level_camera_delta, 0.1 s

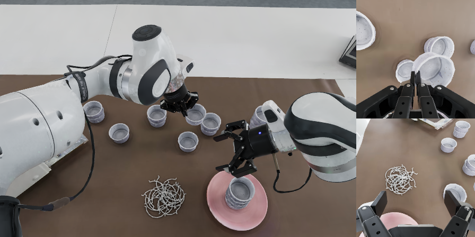R 115 586 279, -77 64 2, 3 1 100, 88. L 34 642 464, 29 96 4, 95 -29 7, 5. Camera 792, 1 83 56, 100 -2 0

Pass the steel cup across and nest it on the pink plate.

R474499522499500493500 L462488453498502496495
